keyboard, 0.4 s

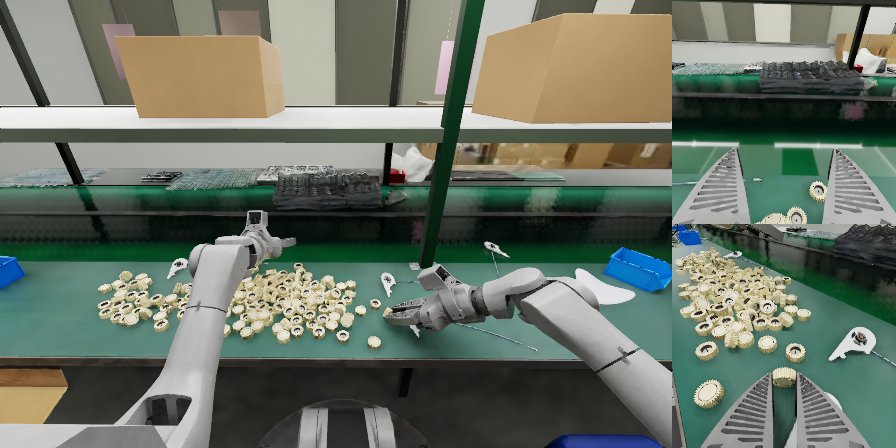R 151 554 541, -60 64 48, 62 0 78, 29. L -199 451 758, 2 43 90, 100 -2 -1, 119. Base. Camera 576, 0 46 89, 100 0 0

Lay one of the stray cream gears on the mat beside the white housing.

R> d1 r23 s1 i1 q3 l3 x29
